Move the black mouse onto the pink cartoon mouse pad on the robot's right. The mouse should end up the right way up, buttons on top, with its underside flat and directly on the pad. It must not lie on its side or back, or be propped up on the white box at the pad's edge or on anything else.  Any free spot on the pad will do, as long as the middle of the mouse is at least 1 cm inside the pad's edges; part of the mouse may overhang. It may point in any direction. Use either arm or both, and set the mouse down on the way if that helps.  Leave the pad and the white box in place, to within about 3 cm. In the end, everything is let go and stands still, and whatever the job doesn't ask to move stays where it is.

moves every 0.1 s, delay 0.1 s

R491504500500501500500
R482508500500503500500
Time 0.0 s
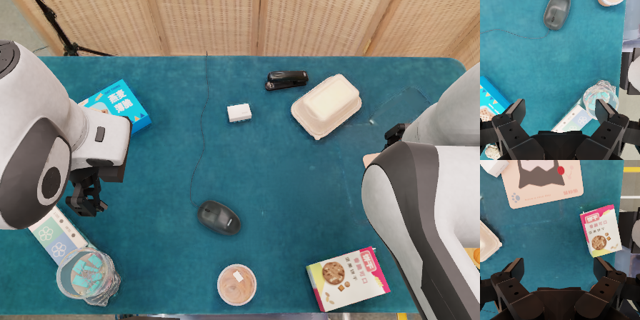C569 R566650297501600501499501400085e562566177 L443654299501600496496496400085e436566183

R463517500500506500500
R447525501500509501500
R433535500500511501500
R426541499499512501500
R424545499499513500500
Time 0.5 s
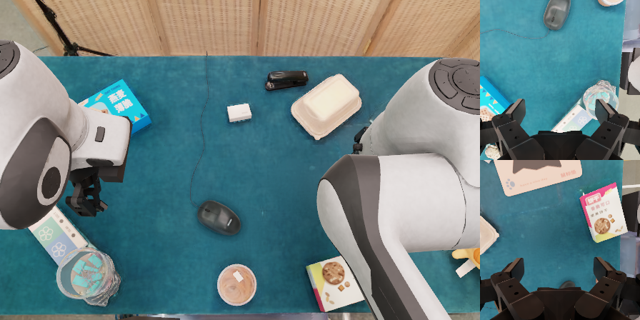C569 R550655297501600502491502400085e561565180 L443654299501600496496496400085e436566183

R425546500499514501500
R426548500499514501500
R428550501499514501500
R429553501499514501500
R429554501498515502500
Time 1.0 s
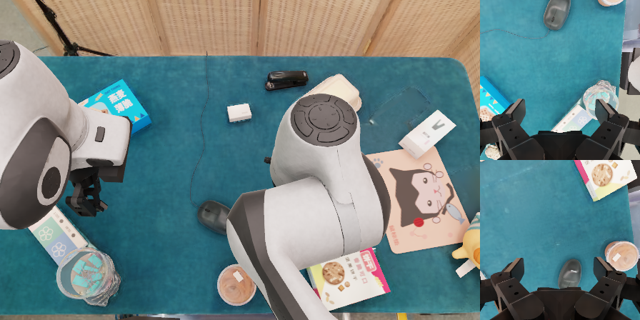C569 R523671296502600502476503403085e558561192 L443654299501600496496496400085e436566183

R432554502498514502500
R436554503497513503500
R446551504498512502500
R455548506498511501500
R466541507498509501500
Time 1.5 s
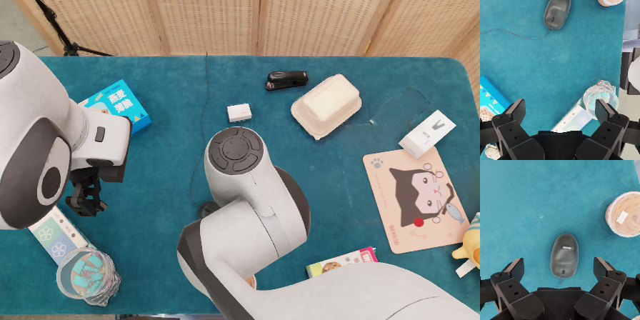C569 R500689295501600502462502408085e552559213 L443654299501600496496496400085e436566183

R473535507498507501500
R480527506499505501500
R485521505499504501500
R490514504500503501500
R493509503
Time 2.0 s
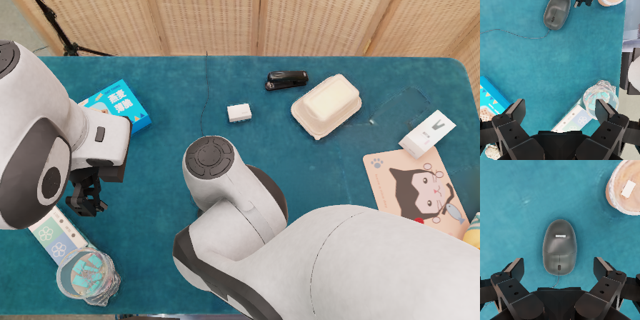C569 R492700296500600500455500411085e550561230 L443654299501600496496496400085e436566183

R495505503
R497503503
R498502502
R499502502
R499503502
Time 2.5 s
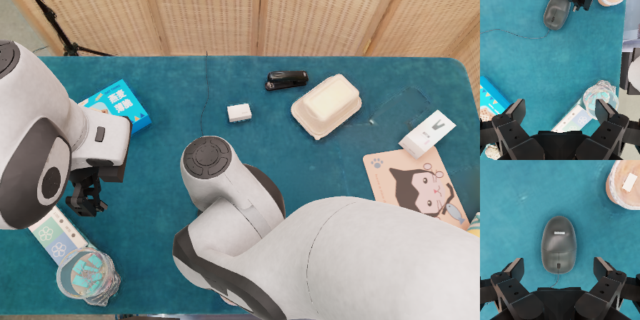C569 R490702296500600500454500411085e550562233 L443654299501600496496496400085e436566183

R499503501
R499502501
hold
hold
hold
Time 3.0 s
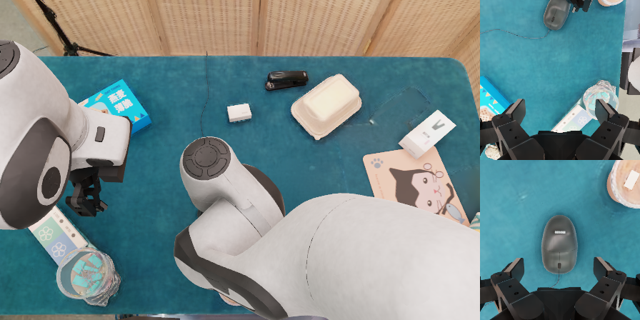C569 R490702297500600500454500411085e550562234 L443654299501600496496496400085e436566183

hold
R500509499500501500500
R499518499
R499527499499502500500
R500534499
R501537500
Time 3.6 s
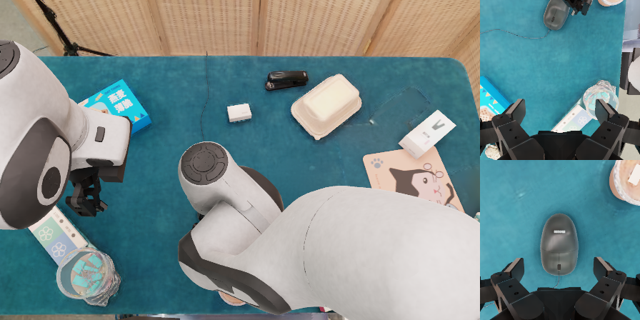C569 R490706297500600501453501412085e549563238 L443654299501600496496496400085e436566183

R500538500
R499535500
R498532501
R499525501
R499519502
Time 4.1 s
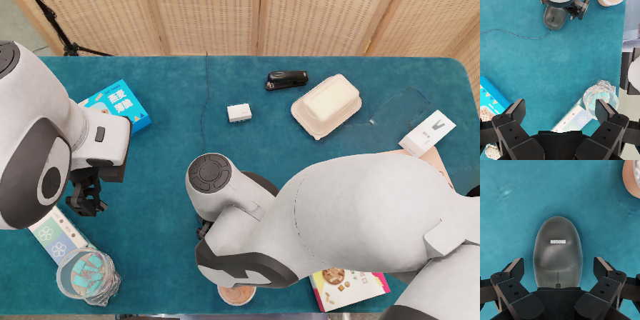C569 R490719296500600500452499412085e548569250 L443654299501600496496496400085e436566183

R500512503
R500507503
R501504503
R501502503
R502502503501501499495
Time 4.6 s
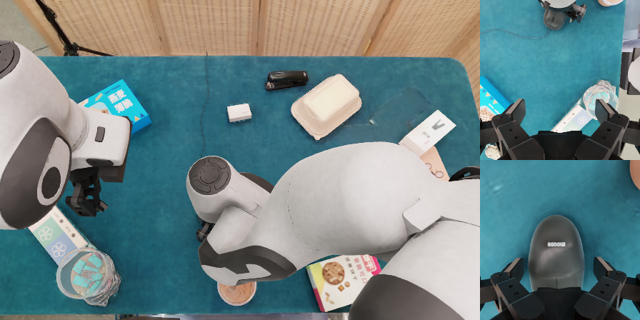C569 R489723296499600499452499412085e547571254 L443654299501600496496496400085e436566183

R502501503501501499495
R503501502501500499490
R502501501501500499493
R501500501501500500468
R501500500500500500473
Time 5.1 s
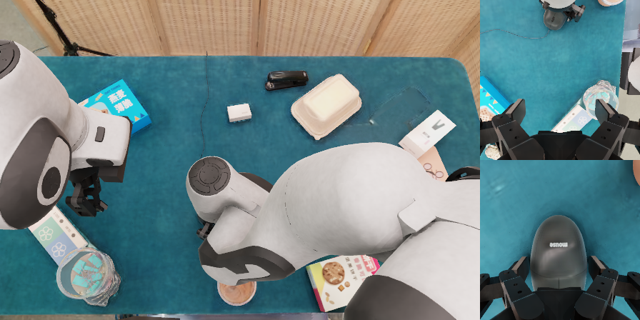C569 R490723297500600500452500412072e546571254 L443654299501600496496496400085e436566183

R501500500500500500460
R501500500500500500460
R501500500500500500460
R501500500500500500460
hold
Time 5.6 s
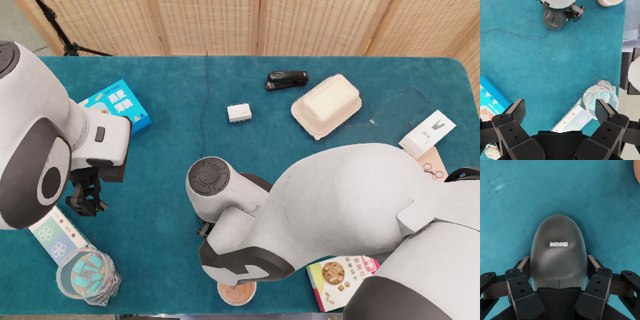C569 R490723297500600500452500412064e546571253 L443654299501600496496496400085e436566183

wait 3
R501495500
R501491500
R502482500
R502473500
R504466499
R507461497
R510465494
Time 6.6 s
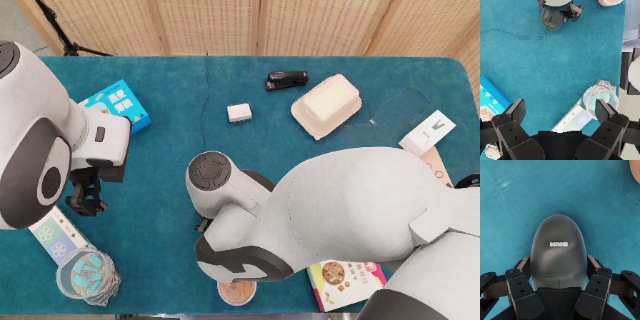C569 R489718298498600500450499413064e547569251 L443654299501600496496496400085e436566183

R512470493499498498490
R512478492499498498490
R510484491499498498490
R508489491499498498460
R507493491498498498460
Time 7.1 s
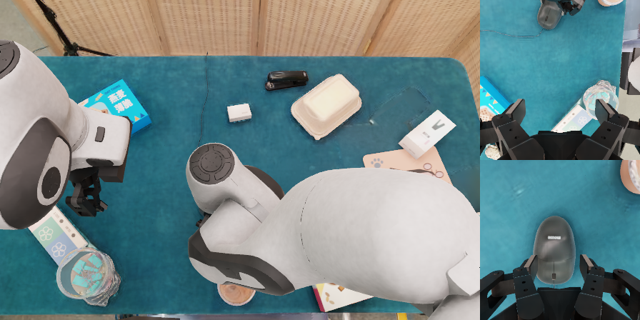C569 R490711299499600502450501413049e549565243 L443654299501600496496496400085e436566183

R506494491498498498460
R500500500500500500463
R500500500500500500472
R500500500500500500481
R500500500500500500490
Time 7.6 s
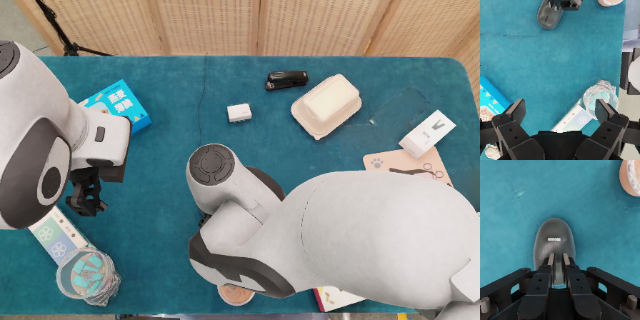C569 R491710299499600502451501413006e549565242 L443654299501600496496496400085e436566183

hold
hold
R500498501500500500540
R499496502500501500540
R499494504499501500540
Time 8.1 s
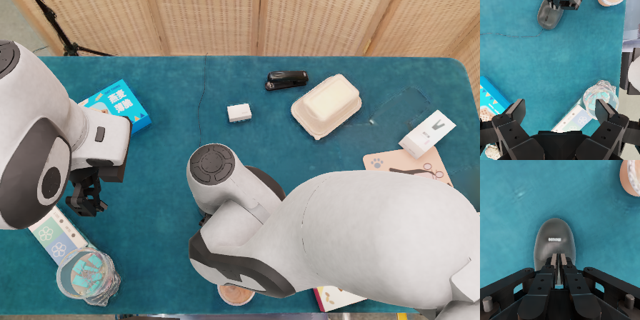C569 R491710299499600502450501413013e549565242 L443654299501600496496496400085e436566183

R498491505499502499540
R498490505498502499540
R497490504498502499540
R497491502498501499540
R498493501498501499538
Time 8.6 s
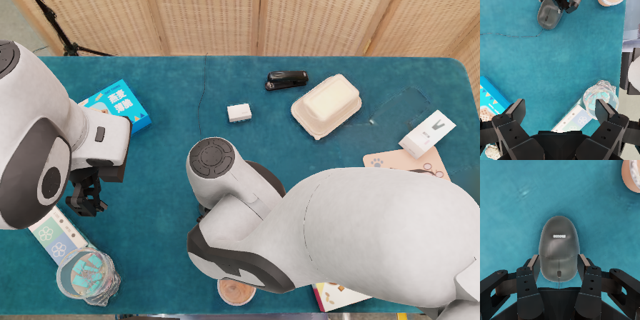C569 R491709301499600502449501414052e549565242 L443654299501600496496496400085e436566183

R498494500498501499529
R499495500498500500521
R499496499499500500512
R499496499
R499496498
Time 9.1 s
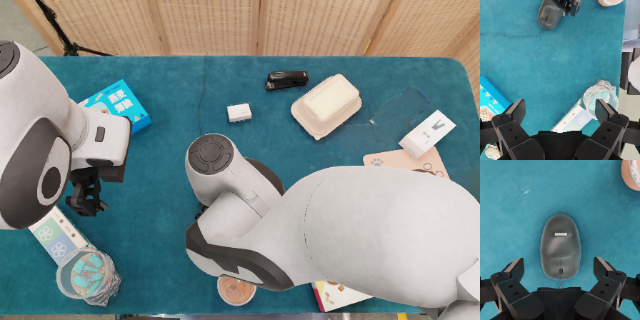C569 R491708302499600501448501415085e549565242 L443654299501600496496496400085e436566183

R499496498
R499496498
R500497499
R500498500
hold
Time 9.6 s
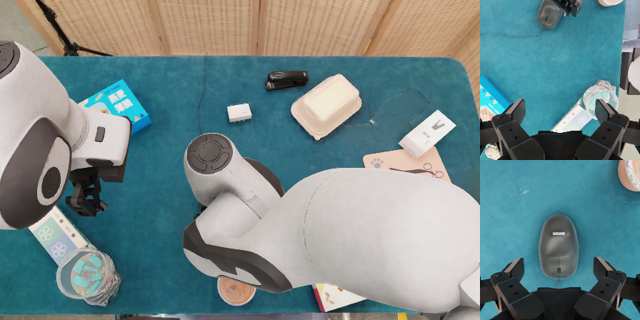C569 R490708301500600501448500415085e549565242 L443654299501600496496496400085e436566183

hold
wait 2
R500510500
R500519500499501500500
R500530500
R499539501
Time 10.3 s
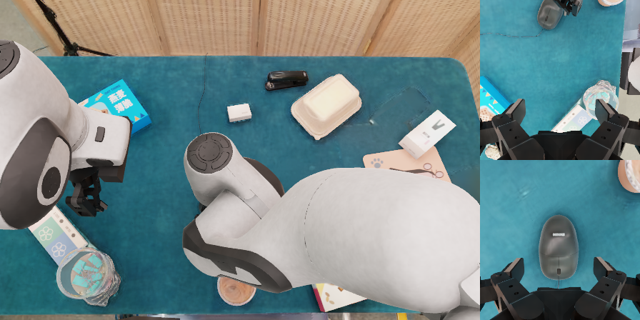C569 R491709301500600499449500414085e549566243 L443654299501600496496496400085e436566183

R497541502
R494540503
R493534503
R493528504
R493521504
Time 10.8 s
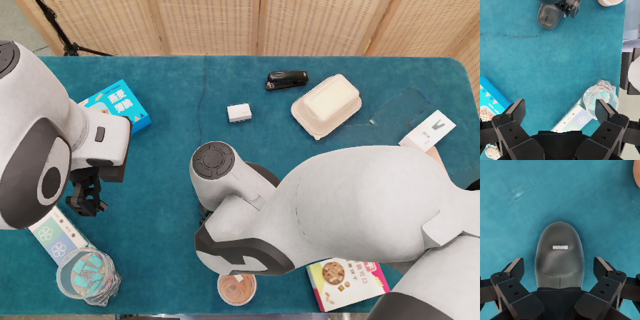C569 R492719300501600498449499414085e548569251 L443654299501600496496496400085e436566183

R493516504
R494512503
R494510503
R495509502502501500495
R495508502502501500495
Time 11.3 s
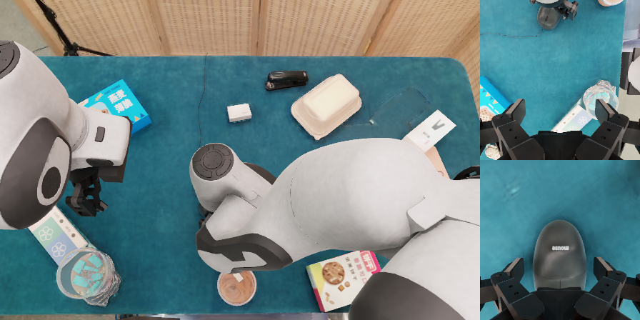C569 R492721301501600498449498414084e547571254 L443654299501600496496496400085e436566183

R496509502502501500490
R496508502501501501493
R497506501501501501468
R499503501500501501473
R500501501500501500460
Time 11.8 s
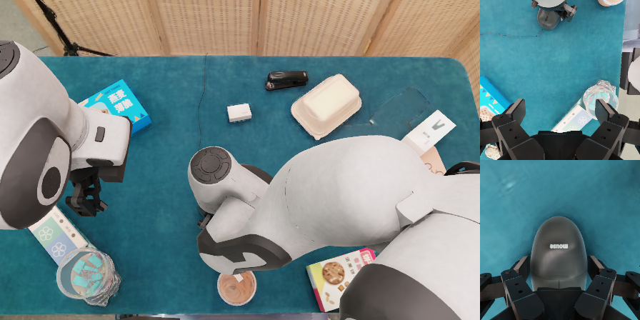C569 R491723301500600499448500415068e546572255 L443654299501600496496496400085e436566183

R500500501500500500460
R500500500500500500460
R500500500500500500460
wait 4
R500495500
R500491500
R501482500
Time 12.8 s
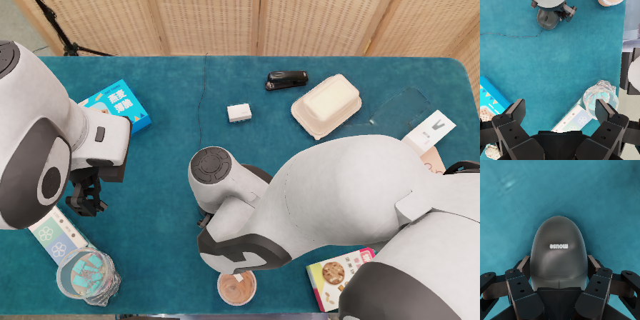C569 R490723301500600499448500415065e546572255 L443654299501600496496496400085e436566183

R502473500
R504466498
R508460497
R511463495
R514467493
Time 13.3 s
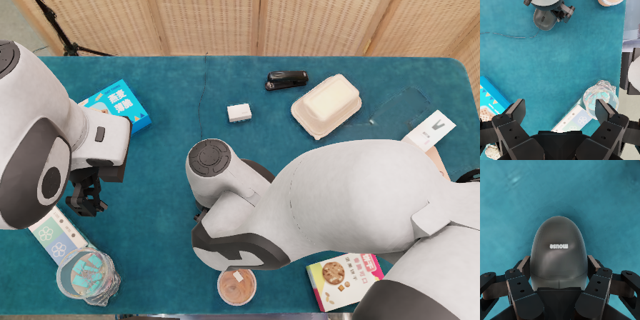C569 R489717303499600500446499416065e547570252 L443654299501600496496496400085e436566183

R515476491499498498490
R514482489499498498490
R512487489498498498490
R511490488498498498490
R510491489498498499490
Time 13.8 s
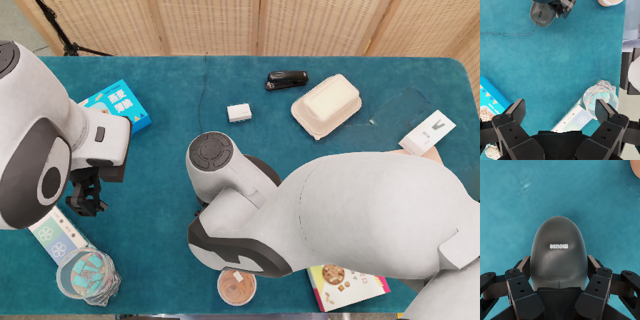C569 R490712304499600501446500416065e549567247 L443654299501600496496496400085e436566183

R509492490498498499490
R509491490
R508491491
R508491492
R506493495
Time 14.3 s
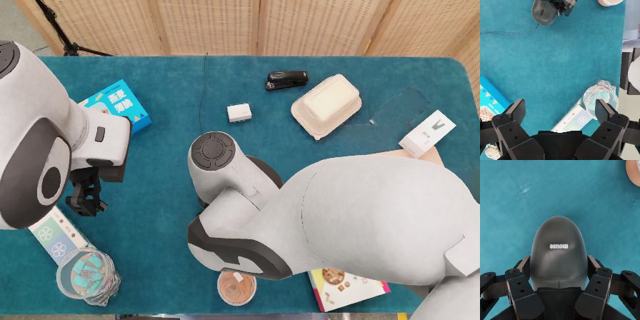C569 R491711302499600499447499415065e549566246 L443654299501600496496496400085e436566183

R504496497
R501499499
hold
R498502501
R498502501
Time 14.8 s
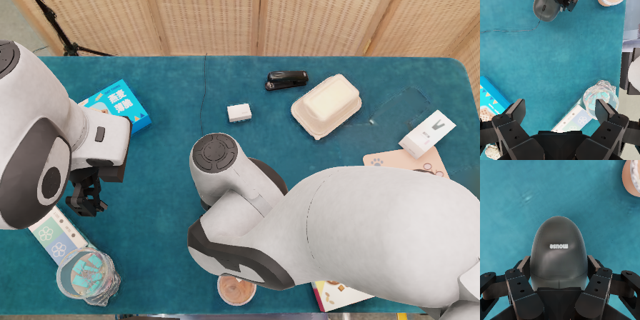C569 R493709301500600500448500415065e550565242 L443654299501600496496496400085e436566183

R498502501
R498502501
R498502501
R498502501
R498502501
R498502501
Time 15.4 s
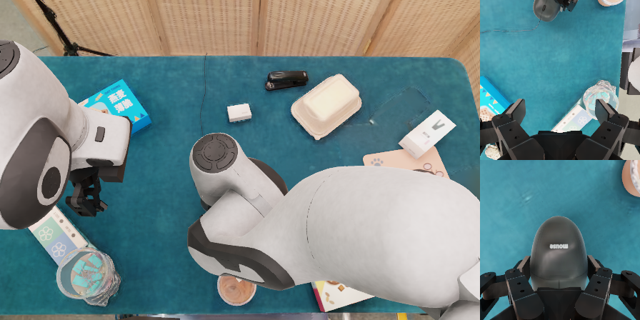C569 R493709301500600500448500415065e550565242 L443654299501600496496496400085e436566183

R498502501
R498501502
R498501502
R499500502
R508498502
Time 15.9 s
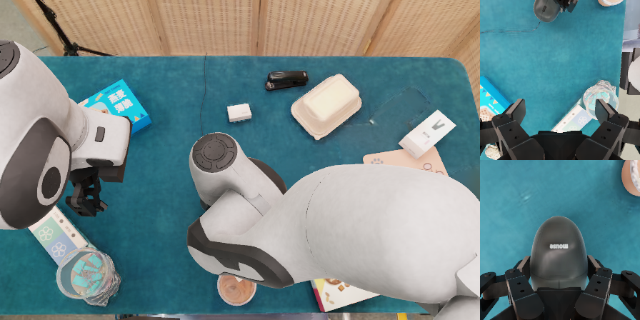C569 R493710301500600499448499415065e550565243 L443654299501600496496496400085e436566183

R518497502
R537494503
R554491502
R572487501
R584484500503499498490
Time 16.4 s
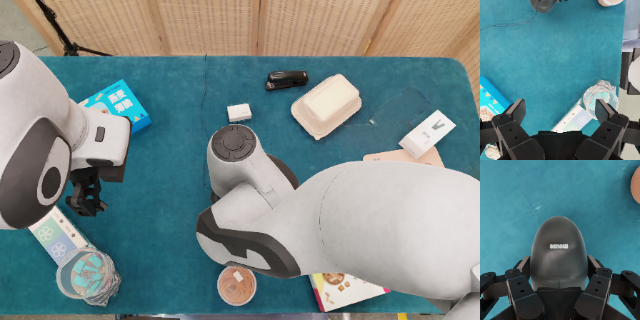C569 R501710303499600496447496415065e552564242 L443654299501600496496496400085e436566183

R590483499504499498490
R592483498504499498490
R591484498504499498490
R590485498504500498490
R589486497503500498490
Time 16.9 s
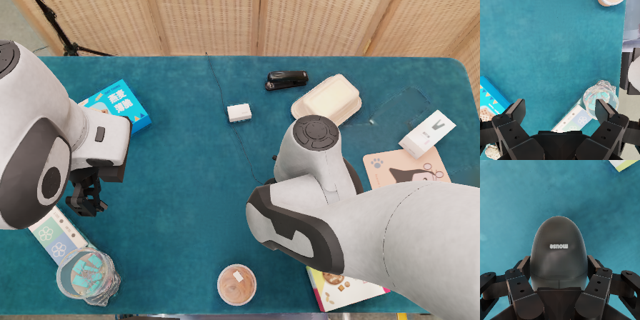C569 R533706306499600497447497415065e557561232 L443654299501600496496496400085e436566183

R588487497503499498490
R586489497
R585490497
R584491497
R584492497
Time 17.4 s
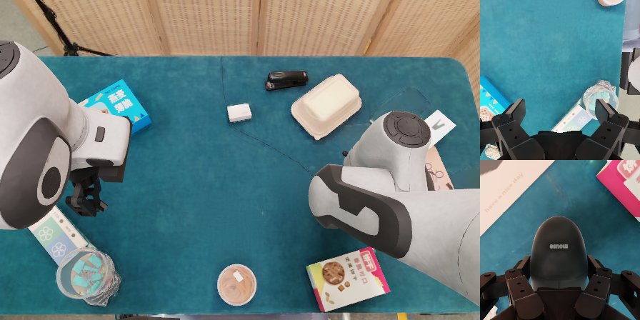C569 R566704308499600499447499415065e562559227 L443654299501600496496496400085e436566183

R584494499
R584497501
R579506502
R574515503
R557528503
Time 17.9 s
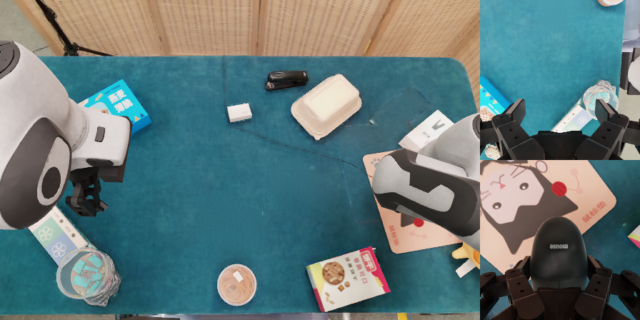C569 R597702308499600501446501416065e569560229 L443654299501600496496496400085e436566183

R543539504
R526543505
R515544505
R508536504
R506529503
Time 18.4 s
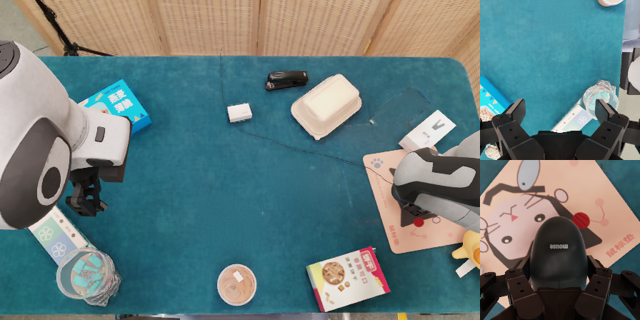C569 R610715309499600499446499416065e578565242 L443654299501600496496496400085e436566183

R506520503
R506514503
R506508503
R506505502
R505502502
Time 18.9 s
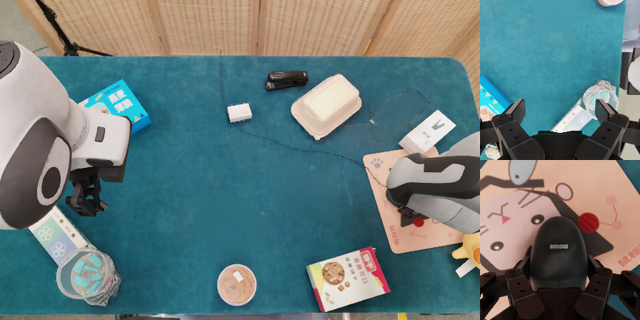C569 R610722309498600499447498416065e581569249 L443654299501600496496496400085e436566183

R505501501
R505501501
R505501501
R504501500
hold
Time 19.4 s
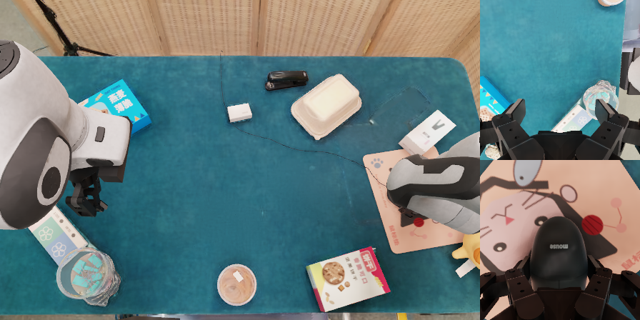C569 R611723310500600499448499415065e582569249 L443654299501600496496496400085e436566183

hold
hold
hold
R499500499500502500521
R499500499500502500521
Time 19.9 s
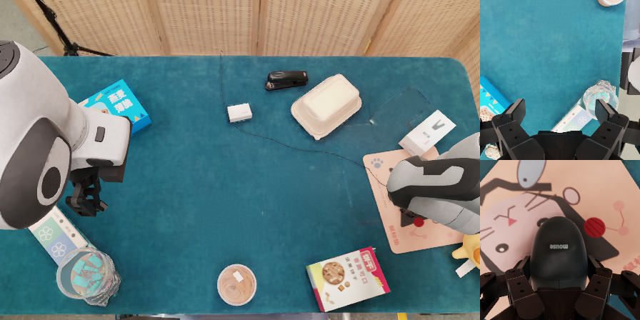C569 R612723310500600500449500414065e582569249 L443654299501600496496496400085e436566183

R499499499500501500521
R498499499500501500515
R498493499500500500506
R498488499
R498475499
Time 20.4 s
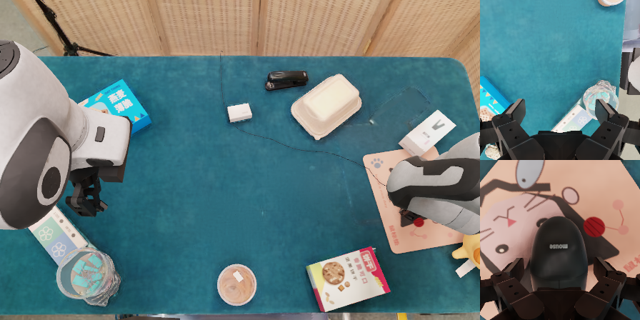C569 R612723310501600500448500415085e581569249 L443654299501600496496496400085e436566183

R499462499
R498450497
R497442495
R496443493
R495447492
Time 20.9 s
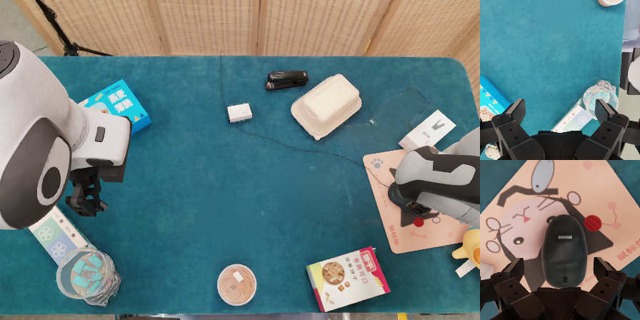C569 R612712312501600501448501415085e578565242 L443654299501600496496496400085e436566183

R495459491
R495469490
R495479490
R495486491
R495490492
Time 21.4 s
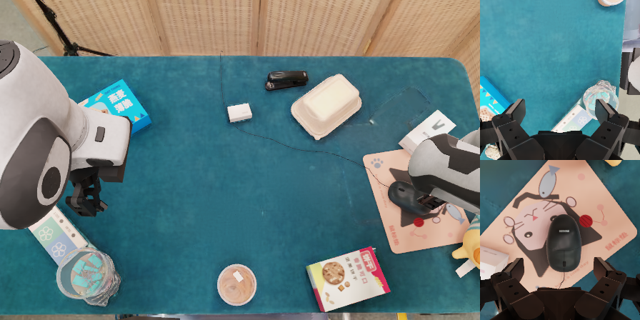C569 R612700312502600501448502415085e573561232 L443654299501600496496496400085e436566183

R495493493
R495493493
R496493493
R496493493
R497493495
R497495496
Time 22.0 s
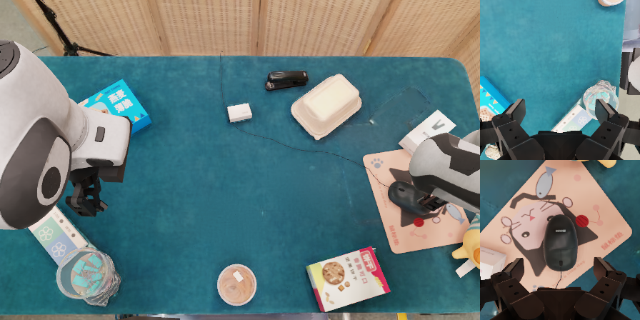C569 R612699310501600500448501415085e572561231 L443654299501600496496496400085e436566183

R498497498
hold
hold
hold
hold
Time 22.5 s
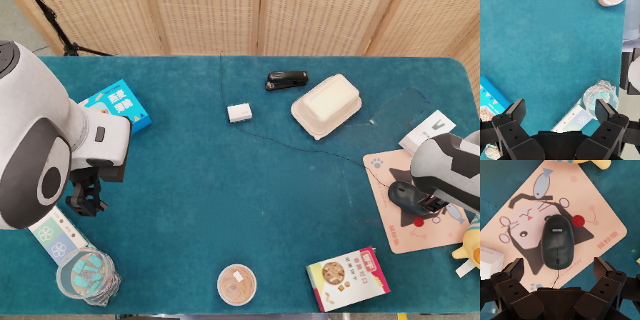C569 R611697309501600500448500415085e571560229 L443654299501600496496496400085e436566183

hold
hold
hold
hold
hold
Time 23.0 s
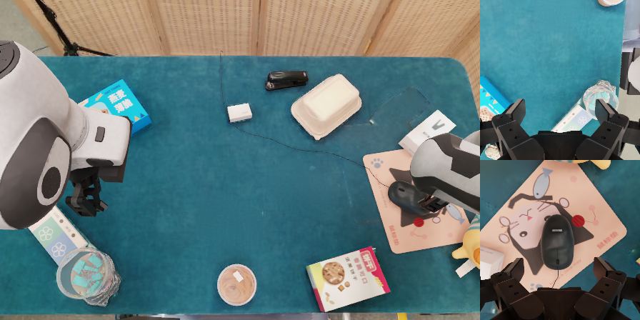C569 R611697309501600500448500415085e571560229 L443654299501600496496496400085e436566183

hold
hold
hold
hold
hold
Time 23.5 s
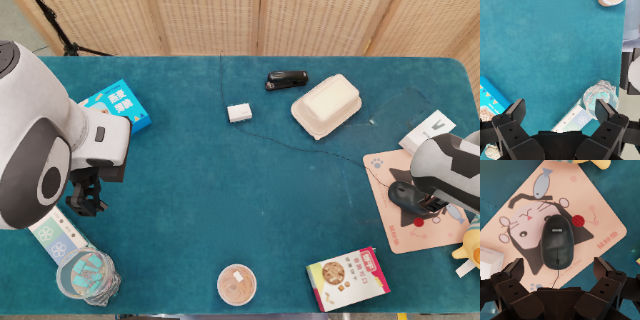C569 R611698309501600500448500415085e571560229 L443654299501600496496496400085e436566183

hold
hold
R501500502
R501500502
R501500502
done
